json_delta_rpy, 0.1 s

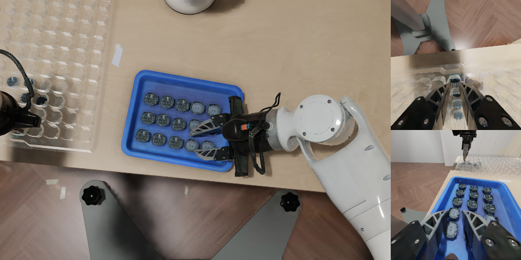R 424 2 27, -10 82 -57, 99 12 0, 33. L 446 349 28, -2 0 -100, 15 99 0, 14. Camera 296 19 869, 18 -1 -98, 5 -100 2

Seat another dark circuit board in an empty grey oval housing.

{"right": {"position": {"x": 0.0, "y": 0.0, "z": -0.3}, "grip": 0.38}}
